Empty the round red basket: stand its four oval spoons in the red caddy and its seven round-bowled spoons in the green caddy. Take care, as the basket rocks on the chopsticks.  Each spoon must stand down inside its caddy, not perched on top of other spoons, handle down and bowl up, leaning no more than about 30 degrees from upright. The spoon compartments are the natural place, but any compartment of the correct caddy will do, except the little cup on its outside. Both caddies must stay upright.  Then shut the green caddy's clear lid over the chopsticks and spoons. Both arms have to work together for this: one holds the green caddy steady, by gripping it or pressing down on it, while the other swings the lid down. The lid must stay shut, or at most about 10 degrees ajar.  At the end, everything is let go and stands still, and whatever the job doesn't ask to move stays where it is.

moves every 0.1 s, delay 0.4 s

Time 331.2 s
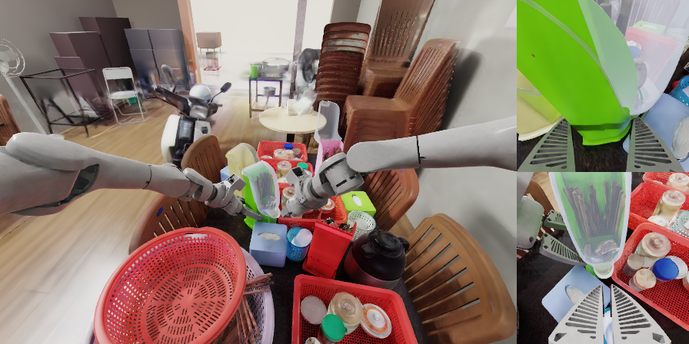C536 R527644385474586543586501551012e610537303 L498661408556573538557499418108e427537318 E500536

R501491500501500500513 L492492496
R501492500501500500507 L489489495
R500492500 L487489495
R500492501 L487489495
R500493500 L487490496
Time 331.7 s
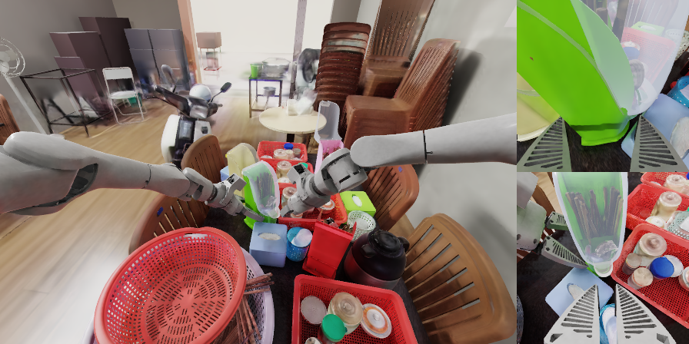C536 R528640383475586543586500550033e611535303 L498659406557573538556499417119e425536317 E500536

R500493500 L488491497
R500493500500500500513 L490490497
R500493500500500500513 L491489497
R500493500500500500508 L491487497
R500494500 L490487497
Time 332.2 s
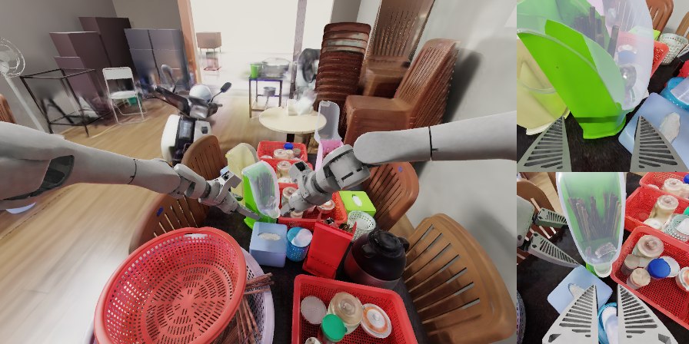C536 R528638383474586544586500550034e612534302 L494654404557573538556499417119e419531315 E500536

R500494500 L490487497
R500493500 L490487498
R500493500 L490487498
R500493500 L491489498
R500494500500500500513 L492489498
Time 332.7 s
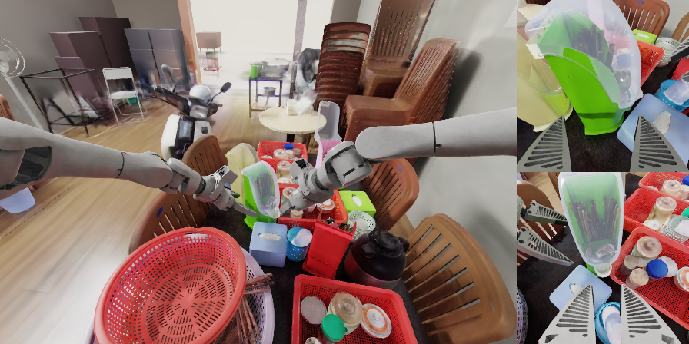C536 R528635383475586543586500550046e612533302 L491648402557573538556499417119e415526313 E500536

R500494500500500500513 L494490499
R500495500501500500507 L494490499
R500495500 L495491499
R500495501 L495492499
R500495502 L495493500
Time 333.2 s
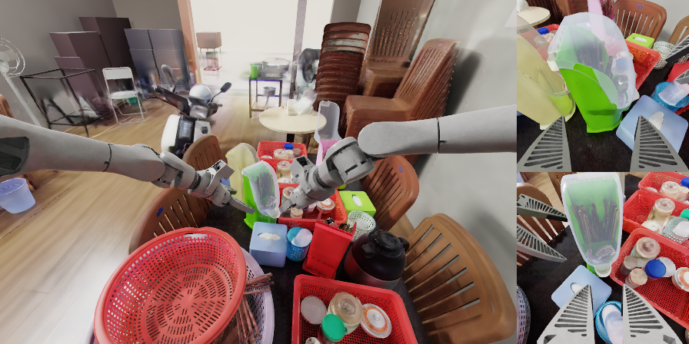C536 R529633382475587543586500550058e613532301 L489641401557573538557499418119e411521310 E500536

R500496501 L495494500
R499496501 L496495499
R499496501 L496496498
R500497501 L496497499
R500497500 L496497500
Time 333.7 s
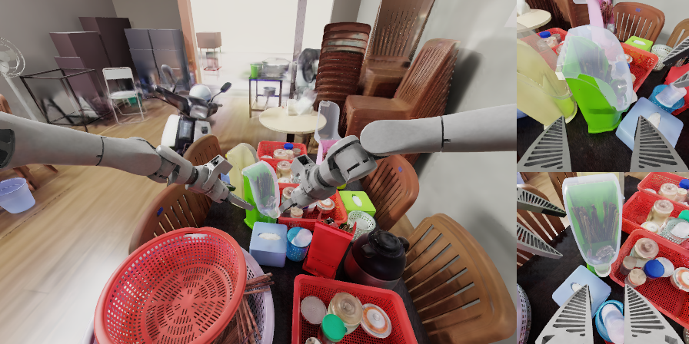C536 R529632382475586544586500550058e614531301 L488637400557573538556499417119e409518309 E500536

R499497500 L497497499
R499497500 L497497498
R499497500 L497498498
R499497500 L497499499
R500497501 L497499499
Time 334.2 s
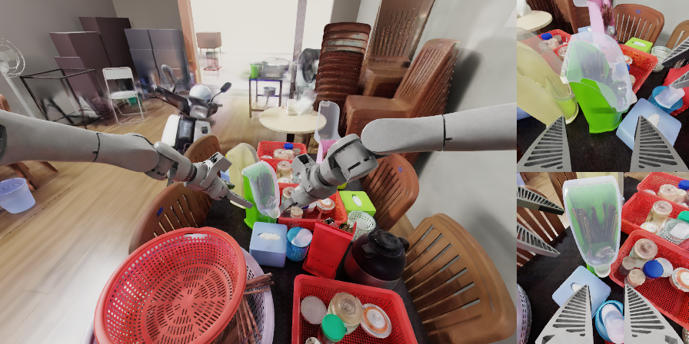C536 R529631382475586544587500550058e614531301 L487634400557573539557500418119e408517308 E500536

R500498501 L497499498
R500498500 L498499498
L498499498
R499498500 L498499499
L497499499
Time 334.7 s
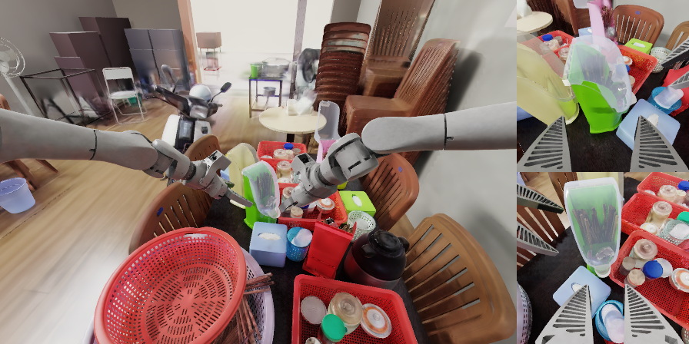C536 R529630382475586544587500550058e614530300 L487633400557573539557500418119e407516307 E500536

L497499498
R500499500 L498499498
L498499498
R500499500 L497499499
L497499499
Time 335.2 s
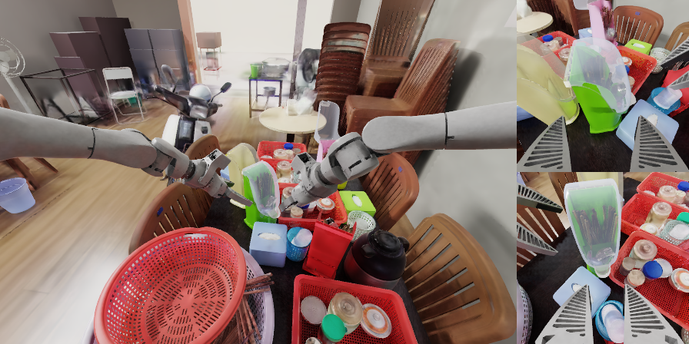C536 R529630382475586544587500550058e614530300 L487631400557573539557500418119e407515307 E500536

L498501498
L498502498
L498502499
L498502499
L498501499
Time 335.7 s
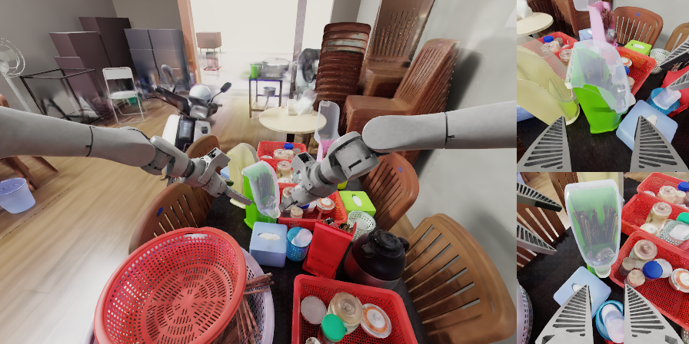C536 R529629382475586544586500550058e614530300 L486630400557573539557500417119e406514306 E500536

hold
hold
hold
hold
hold
hold
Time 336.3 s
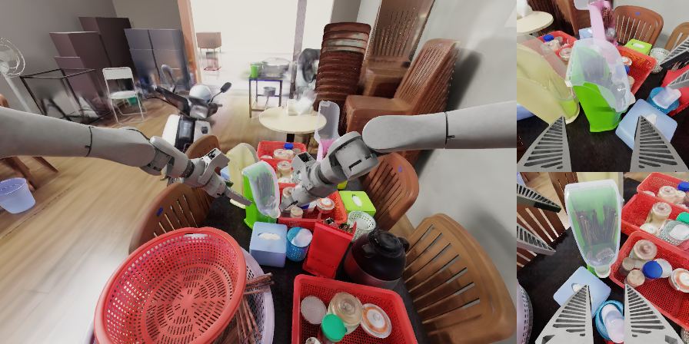C536 R529629382475586544586500550058e614530300 L486631399556573538557500418119e406514306 E500536

hold
hold
hold
hold
hold
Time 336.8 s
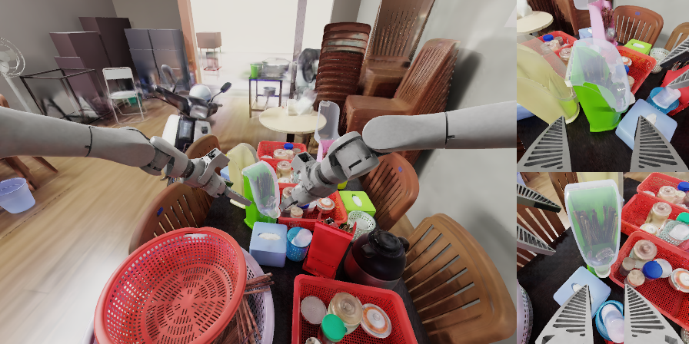C536 R529629382475586544586500550058e614530300 L486631399556573538557500418119e406514306 E500536

hold
hold
hold
hold
hold
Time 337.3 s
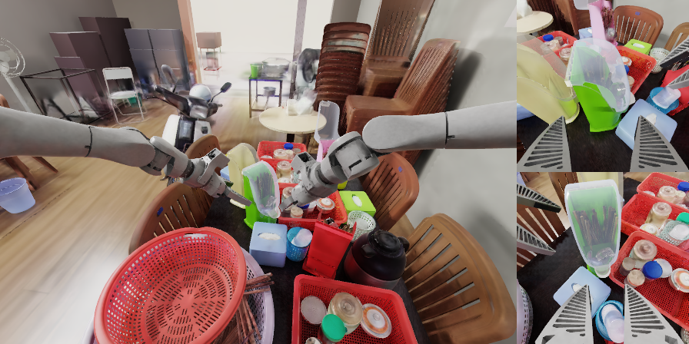C536 R529629382475586544586500550058e614530300 L486631399556573538557500418119e406514306 E500536

done
